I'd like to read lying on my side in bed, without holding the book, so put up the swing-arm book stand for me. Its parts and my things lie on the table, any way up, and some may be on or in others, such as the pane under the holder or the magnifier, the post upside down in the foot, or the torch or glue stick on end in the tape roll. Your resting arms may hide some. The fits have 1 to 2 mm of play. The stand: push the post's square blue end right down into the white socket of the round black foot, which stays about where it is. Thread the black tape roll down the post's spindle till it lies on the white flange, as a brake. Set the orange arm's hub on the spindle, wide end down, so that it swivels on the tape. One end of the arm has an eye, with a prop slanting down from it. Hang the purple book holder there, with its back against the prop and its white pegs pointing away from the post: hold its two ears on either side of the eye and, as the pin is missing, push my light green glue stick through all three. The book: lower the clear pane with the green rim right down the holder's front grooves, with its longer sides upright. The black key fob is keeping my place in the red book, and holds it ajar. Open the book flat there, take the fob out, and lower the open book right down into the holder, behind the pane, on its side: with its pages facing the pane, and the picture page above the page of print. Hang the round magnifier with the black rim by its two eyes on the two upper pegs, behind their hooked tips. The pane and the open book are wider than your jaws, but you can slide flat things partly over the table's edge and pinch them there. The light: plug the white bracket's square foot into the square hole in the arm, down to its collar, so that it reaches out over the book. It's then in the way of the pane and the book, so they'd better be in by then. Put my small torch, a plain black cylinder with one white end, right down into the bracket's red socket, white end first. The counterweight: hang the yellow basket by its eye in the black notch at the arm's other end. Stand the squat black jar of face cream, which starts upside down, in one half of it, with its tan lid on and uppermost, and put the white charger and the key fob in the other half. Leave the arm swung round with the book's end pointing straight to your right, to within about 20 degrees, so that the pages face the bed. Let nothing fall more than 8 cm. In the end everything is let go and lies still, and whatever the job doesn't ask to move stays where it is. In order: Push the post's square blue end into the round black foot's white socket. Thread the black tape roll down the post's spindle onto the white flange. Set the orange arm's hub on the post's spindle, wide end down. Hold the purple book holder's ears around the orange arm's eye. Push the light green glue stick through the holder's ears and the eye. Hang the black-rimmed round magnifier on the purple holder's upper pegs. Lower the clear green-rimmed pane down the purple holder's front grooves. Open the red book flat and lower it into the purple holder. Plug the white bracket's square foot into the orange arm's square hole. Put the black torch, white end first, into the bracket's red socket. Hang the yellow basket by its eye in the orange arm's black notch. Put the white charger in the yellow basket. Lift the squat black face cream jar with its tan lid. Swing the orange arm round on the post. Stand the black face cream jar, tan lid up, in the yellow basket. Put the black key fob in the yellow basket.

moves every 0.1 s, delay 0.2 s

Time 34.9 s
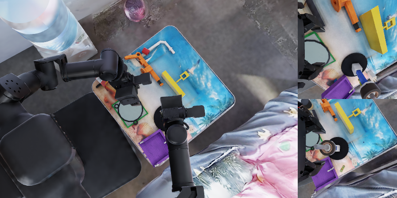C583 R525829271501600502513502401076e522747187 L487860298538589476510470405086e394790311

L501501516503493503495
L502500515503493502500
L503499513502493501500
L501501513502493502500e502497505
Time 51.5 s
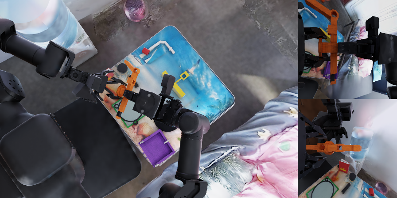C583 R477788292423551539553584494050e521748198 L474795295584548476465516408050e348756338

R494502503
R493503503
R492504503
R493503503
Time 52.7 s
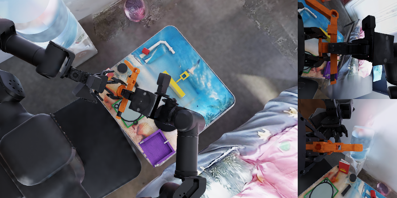C583 R474790293423551538553584494028e521747199 L474795295584548476465516408050e348756338

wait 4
L500500499500501499519
L500500499500501499519
L499501500500500500516
L499502501500500501505
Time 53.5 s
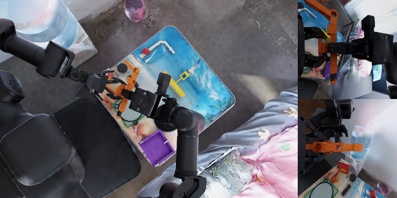C583 R474790293423551538553584494028e521747199 L474794294585547475464517408063e348756338

hold
hold
hold
L496498502
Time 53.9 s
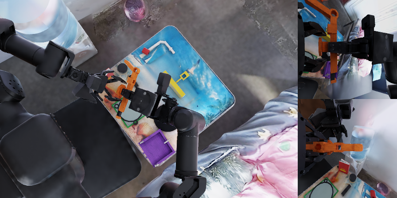C583 R474790293423551538553584494028e521747199 L474795295584548475464516408067e347754338

L492496503
L491495502
L492496501
L492496502
L493496502
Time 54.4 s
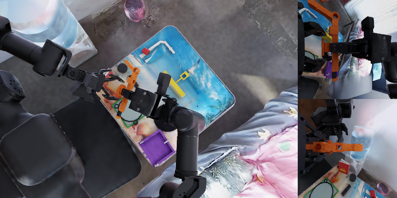C583 R474790293423551538553584494028e521747199 L471793295584548475464516408067e345751339

L495497501
L495498500
L495498501
L495498501
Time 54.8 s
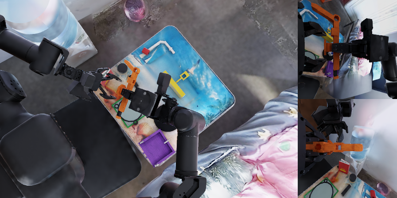C583 R474790293423551538553584494028e521747199 L468791296584548475464516408067e343745339

L495498501
L495498501
L496498501
L496498501
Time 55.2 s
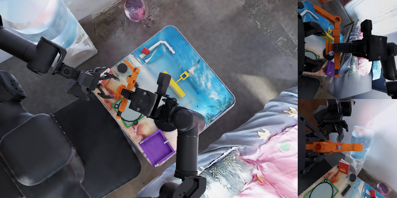C583 R474790293423551538553584494028e521747199 L467791297584548475464516408067e342742340

L496498500
L496498500
L496498501
L496498501
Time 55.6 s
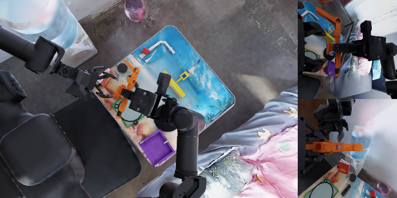C583 R474790293423551538553584494028e521747199 L465790297584548475464516408067e341737340

L495498501
L496498500
L498500500
hold
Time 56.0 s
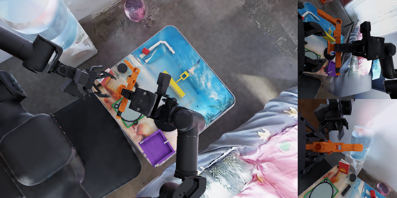C583 R474790293423551538553584494028e521747199 L464789298584548475464517408067e340734340

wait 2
R501501499501498499490 L497500505
R503502499502496498490 L495499511
R504502499502496498490 L493501514
R505501499502496498490 L493502514
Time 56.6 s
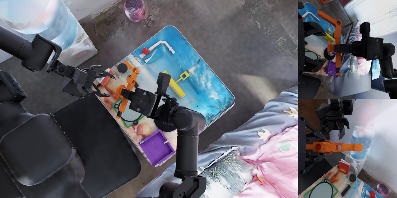C583 R474791292423552537554584497028e521747200 L463788299585547475464517408067e340730340

R505501499502495498490 L493502514
R505501499502495498490 L493502514
R504501500502496498490e503489503 L494502513
R504501499502496498490e503488502 L493502513
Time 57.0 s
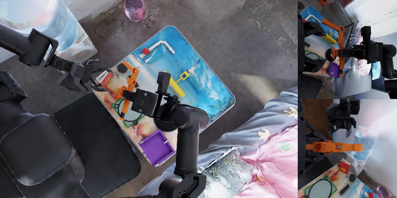C583 R476791292421552533556583503028e521746202 L460788305585547475464517408067e339722340

R505503497502496497490 L493501513
R505502498502496497490 L493501514
R504502498502495498490 L494500515
R504501498502495498490 L494500515
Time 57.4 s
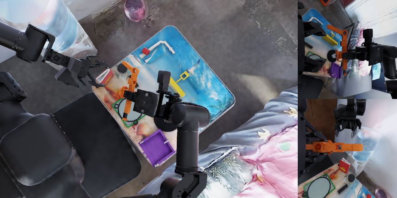C583 R477792291421553530558581510028e521743203 L457788310584548475464516408067e339715339

R504502498502495497490e502489503 L494500515
R504502498502495497490e502488503 L494500514
R508504496504491495490 L497501509
R511506494506486494490 L499501503
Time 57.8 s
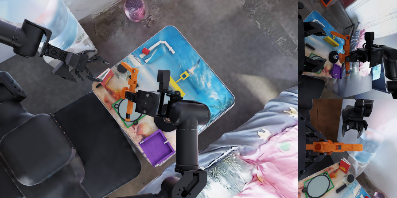C583 R478792291420554526559579517028e521741205 L455787315584548475464516408067e339711339

R512506494507484493490
R512506494507484493490
R512506494506484493490
R512507494506484493490
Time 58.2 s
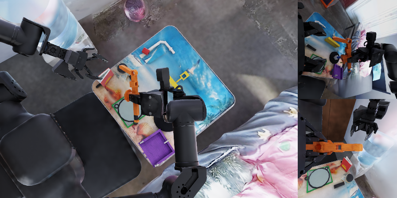C583 R483794288420558515559571537028e522737207 L455788316584548475464516408067e339710339

R513507494507484493490
R513507494507484493490
R513507494507484493490
R513507494507484493490
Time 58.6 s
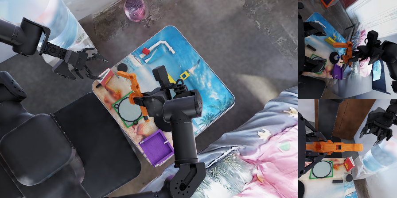C583 R488797286424565503554561558028e522734208 L455788316584548475464516408067e339710339

R514507494507485493490
R514506494507485493490
R515506494507485493490
R515506494507485493490
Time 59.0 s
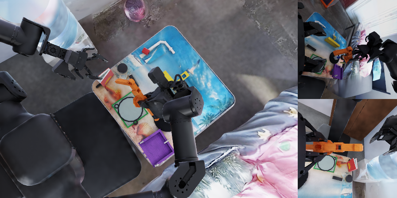C583 R492799284431572493543549576028e522732209 L455788316584548475464516408067e339710339

R515507494506485493490
R515507494506484494490
R514506495507484494490
R514506495507485493490
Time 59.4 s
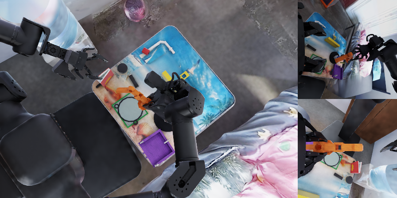C583 R498801281440579486528537589028e522732209 L455788316584548475464516408067e339710339

R515506494507485493490
R516506494507485493490
R515506494507485494490
R515506494507484494490
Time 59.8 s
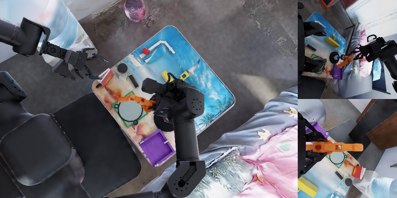C583 R503804279452586482509525596028e522731208 L455788316584548475464516408067e339710339

R516506494507485493490
R515506494507485493490
R515506494507485494490
R515506494507485494490
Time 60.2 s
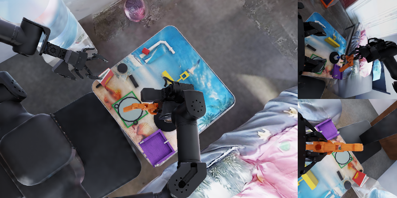C583 R508806277464592482487515598028e523731207 L455788316584548475464516408067e339710339

R516506494507485493490
R515505495507485493490
R510503497504491496490
R509502497503493497490
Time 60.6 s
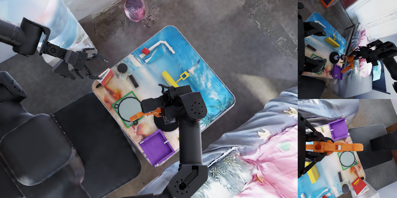C583 R513809275477596485465506593028e523731205 L455788316584548475464516408067e339710339

R511504496505490496490
R511504496504491495490
R510503496504492496490
R508502497504491496490
